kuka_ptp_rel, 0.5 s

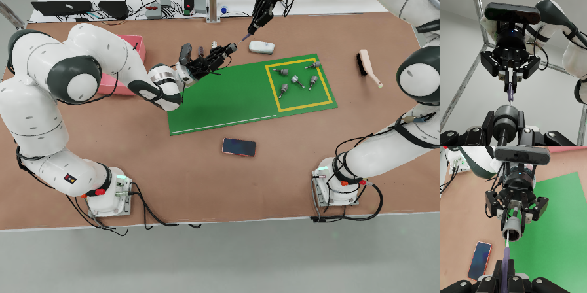R joints 19 8 9 -92 32 95 -66, 447 -119 431, -31 46 -83, 95 7 -32, 10. L joints -36 28 -6 -126 -144 80 141, 427 -42 361, 14 -83 54, -94 6 34, 30. Camera -174 26 1018, 31 -2 -95, -4 -100 1

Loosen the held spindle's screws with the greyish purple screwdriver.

R: PTP_REL {A1 0.60, A2 -3.20, A3 0.63, A4 -3.64, A5 -1.66, A6 4.66, A7 -6.77}
R: GRIP(0.3)
L: PTP_REL {A1 1.78, A2 0.41, A3 -1.87, A4 0.25, A5 1.01, A6 0.39, A7 -15.66}
L: GRIP(0.4)
